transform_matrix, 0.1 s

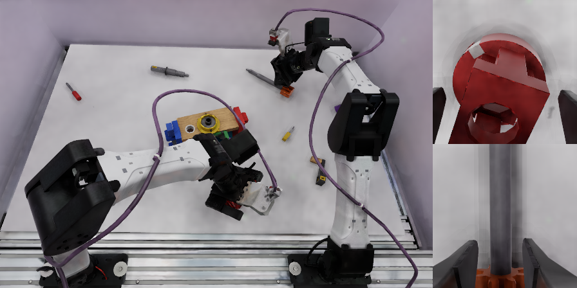R 593 -238 53, 45 46 -77, 78 -63 8, 30. L 176 -62 36, -26 -43 -87, -87 50 1, 78. Camera -2 3 704, 46 -3 -89, 0 -100 3
right matrix: 0.442 0.776 0.450 0.593 0.630 -0.626 0.460 -0.238 0.638 0.080 -0.766 0.053; gripper: 0.030
left matrix: -0.431 -0.866 -0.255 0.176 -0.753 0.501 -0.427 -0.062 0.498 0.008 -0.867 0.036; gripper: 0.078

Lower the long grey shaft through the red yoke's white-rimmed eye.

right matrix: 0.443 0.774 0.451 0.593 0.629 -0.628 0.459 -0.241 0.639 0.080 -0.765 0.054
left matrix: -0.435 -0.866 -0.245 0.174 -0.754 0.499 -0.426 -0.066 0.491 -0.001 -0.871 0.025; gripper: 0.077
